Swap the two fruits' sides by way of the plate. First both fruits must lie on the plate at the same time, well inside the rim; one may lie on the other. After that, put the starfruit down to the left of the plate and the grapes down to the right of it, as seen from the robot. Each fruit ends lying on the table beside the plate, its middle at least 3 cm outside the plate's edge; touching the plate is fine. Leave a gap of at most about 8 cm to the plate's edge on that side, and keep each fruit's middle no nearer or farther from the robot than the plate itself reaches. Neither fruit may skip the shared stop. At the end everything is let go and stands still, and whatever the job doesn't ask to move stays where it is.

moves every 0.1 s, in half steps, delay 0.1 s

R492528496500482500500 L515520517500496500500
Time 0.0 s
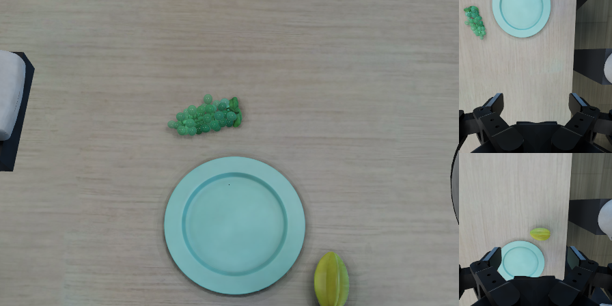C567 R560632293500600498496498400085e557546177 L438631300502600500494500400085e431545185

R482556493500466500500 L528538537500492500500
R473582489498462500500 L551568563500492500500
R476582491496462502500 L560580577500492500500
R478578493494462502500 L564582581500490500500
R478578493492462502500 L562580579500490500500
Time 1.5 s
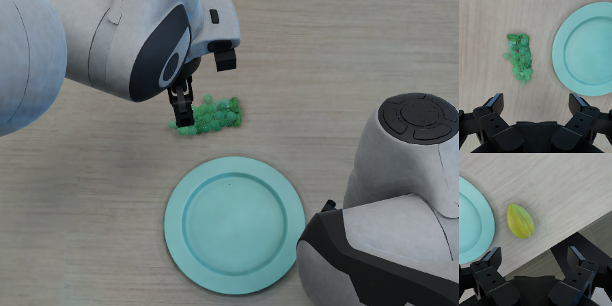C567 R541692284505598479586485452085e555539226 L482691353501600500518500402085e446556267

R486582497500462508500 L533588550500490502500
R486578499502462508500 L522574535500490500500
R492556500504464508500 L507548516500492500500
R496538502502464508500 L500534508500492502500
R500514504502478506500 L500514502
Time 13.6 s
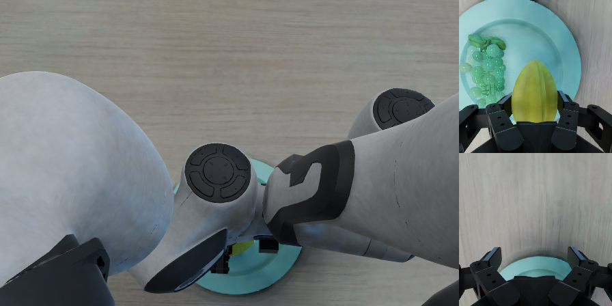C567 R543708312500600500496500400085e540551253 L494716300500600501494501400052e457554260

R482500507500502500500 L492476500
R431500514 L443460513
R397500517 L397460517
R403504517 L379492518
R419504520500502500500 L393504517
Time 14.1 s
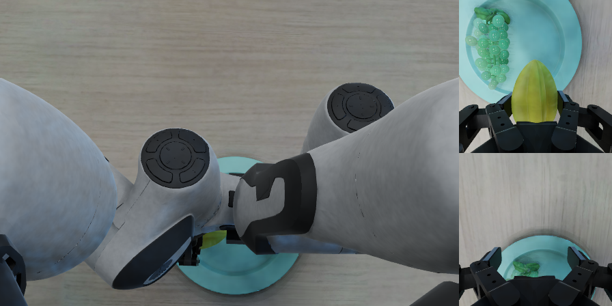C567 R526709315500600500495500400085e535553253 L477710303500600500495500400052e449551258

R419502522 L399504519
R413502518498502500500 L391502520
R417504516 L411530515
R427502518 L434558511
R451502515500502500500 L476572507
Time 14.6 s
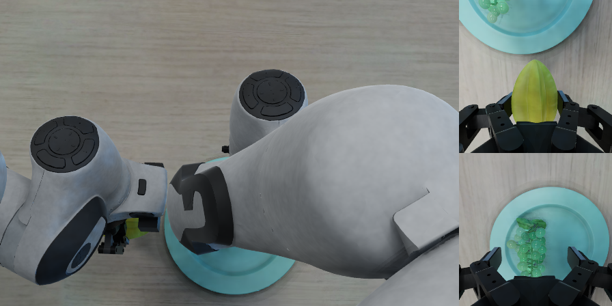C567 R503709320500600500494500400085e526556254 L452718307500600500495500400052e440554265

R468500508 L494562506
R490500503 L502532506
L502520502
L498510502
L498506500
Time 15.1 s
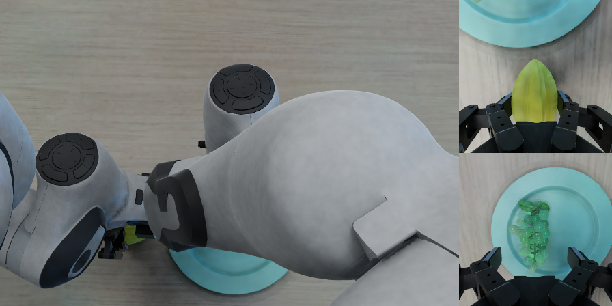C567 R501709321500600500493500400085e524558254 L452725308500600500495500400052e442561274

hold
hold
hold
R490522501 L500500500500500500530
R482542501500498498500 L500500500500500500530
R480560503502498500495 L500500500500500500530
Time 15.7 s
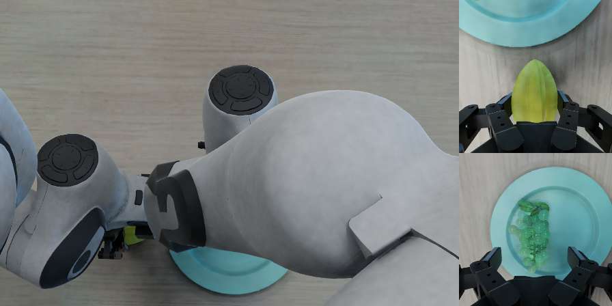C567 R499713320500600499494499400085e522560256 L452725308500600500495500400060e442561274

R486560505502498500495 L500498500500500500522
R496548504 L500474500498500500514
R498542504500496502500 L500452500498500500506
R496530502 L498428500
R498516502e503510514 L496456498e480464457
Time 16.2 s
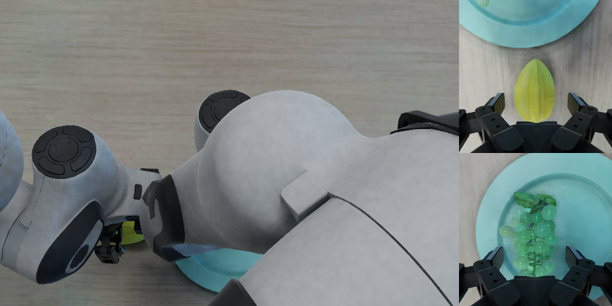C567 R498726320501600500496500400080e518568262 L452717308500600500495500400082e440557269

R496508502 L498458496
R496504502500498500460e508502508 L502480496e489484479
R498504500500498500460 L492452498
R500500500 L500500500
R500500500500500500510 L500500500
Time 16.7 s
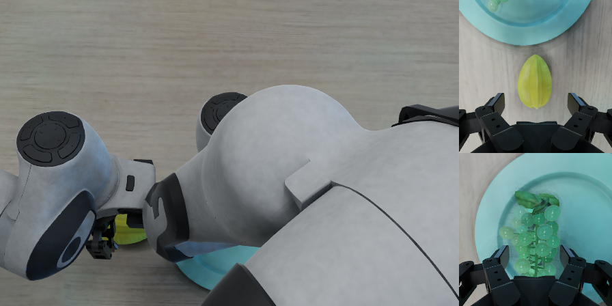C567 R498726321500600500497500400057e519569264 L451713308500600500494500400082e437551262

R500500502500500500519 L496494502
R500498504500500500525 L494500498
R500500500500500500516
R500500500500500500507
hold
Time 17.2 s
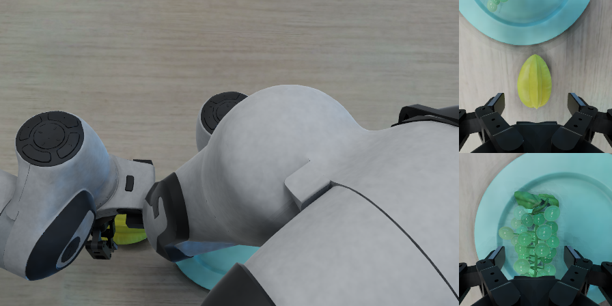C567 R498726321501600500497500400076e518569264 L451712308500600500495500400082e436551262

hold
R498502498500500500460 L480500501
R496504498500500500460 L462498502
R496504498500500500460 L438488501
R496502500502500500460 L434478501
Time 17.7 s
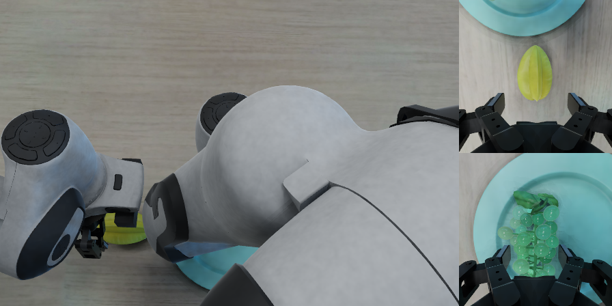C567 R498726321501600500497500400053e518570263 L444712309500600500495500400082e433550260

R498500500502500500460 L446458501
R500500500500500500460 L460448500
R500502498500500500460 L480452497
R500500500500500500460 L486462497
L496484498
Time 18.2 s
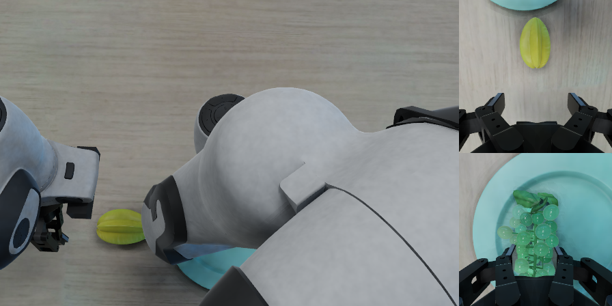C567 R498726321501600500497500400044e518570263 L433701309500600500495500400082e429545250

L498496498
hold
hold
hold
R500484500
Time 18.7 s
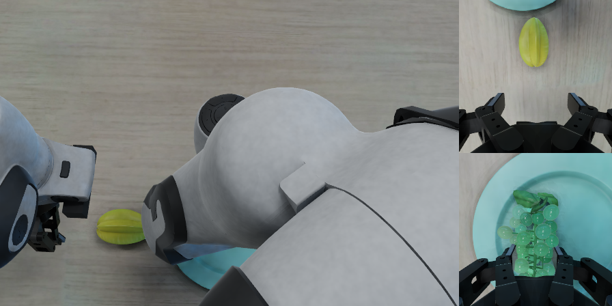C567 R498726321501600500497500400044e519568262 L433700309500600499495499400082e429544248

R502468500
R520444495
R540432492
R585452486
R613476482
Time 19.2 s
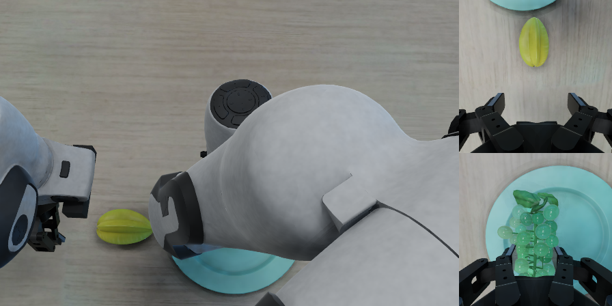C567 R509714319501600500497500400044e527560259 L433700309500600500494500400082e429544248

R631500481
R625500484
R615498482500500504490
R619498482
R597524485
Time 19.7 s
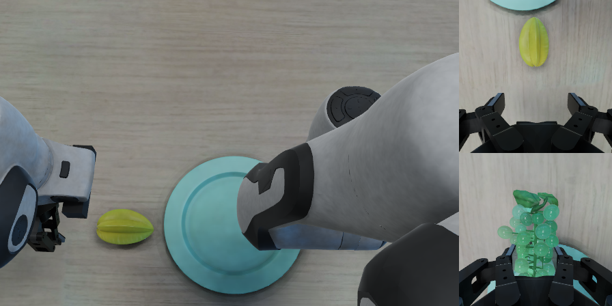C567 R540714315500600500496500400044e539557262 L433700309500600500495500400082e429544248

R572548488
R528564495
R508558502
R496534506
R496520504
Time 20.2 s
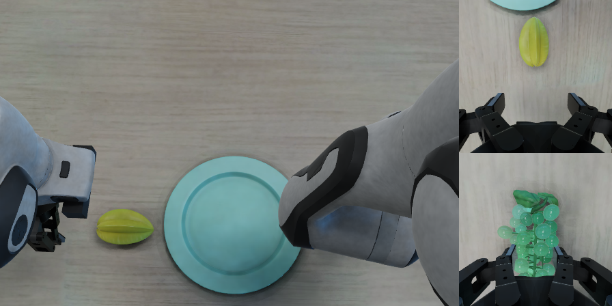C567 R549727313500600500496500400044e547563271 L433700309500600500495500400082e429544248

R500508502
R498504502
hold
hold
R500500502500500500537
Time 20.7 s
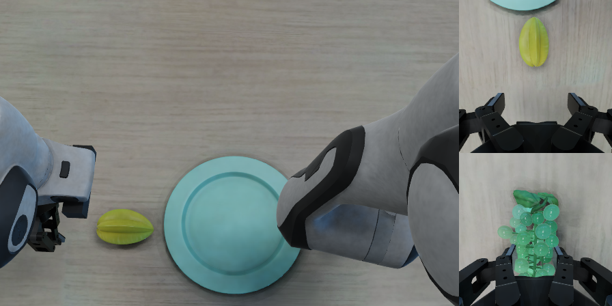C567 R549728314500600500496500400044e548565273 L433700309500600500495500400082e429544248

R500500502500500500537
R500500502500500500537
R500500500498500500528
R500476500498500500519
R500450500500500500510
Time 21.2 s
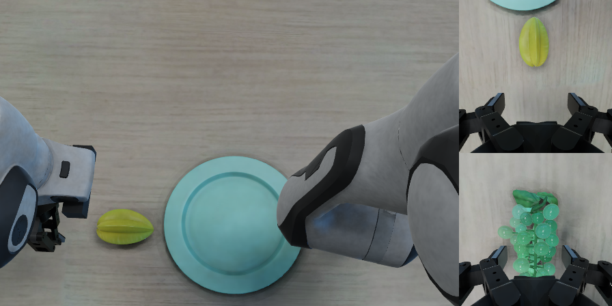C567 R550727314500600499496499400080e548563270 L433700309500600500495500400082e429544248

R498424500
R500418494
R510420496
R516422495
R528424495
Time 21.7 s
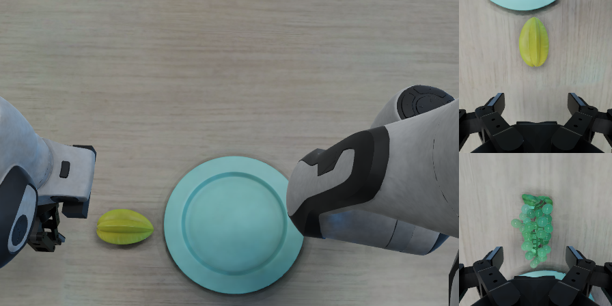C567 R551707315500600500496500400080e548551255 L433700309500600500495500400082e429544248

R534426494
R530444494
R522462493
R508488496
hold
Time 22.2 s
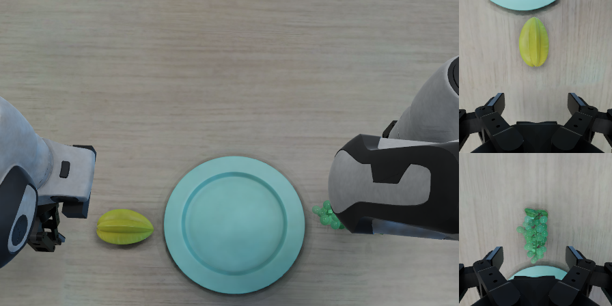C567 R557694314500600500496500400080e553543242 L433700309500600500495500400082e429544248

hold
hold
hold
hold
hold
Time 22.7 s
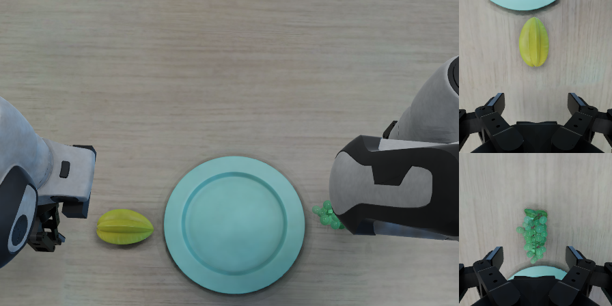C567 R557694314500600500496500400080e553543242 L433700309500600500495500400082e429544248

hold
hold
hold
hold
hold
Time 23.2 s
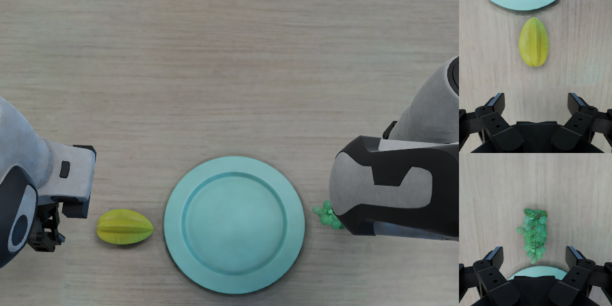C567 R557694314500600500496500400080e553543242 L433700309500600500495500400082e429544248

hold
hold
hold
hold
hold
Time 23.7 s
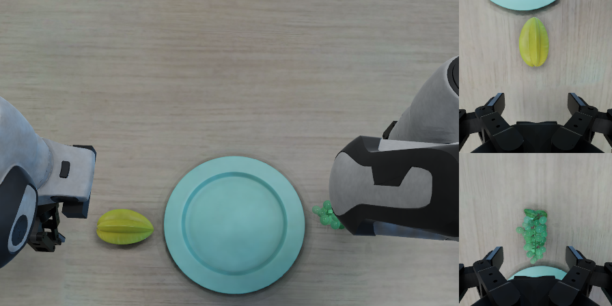C567 R557694314500600500496500400080e553543242 L433700309500600500495500400082e429544248

done
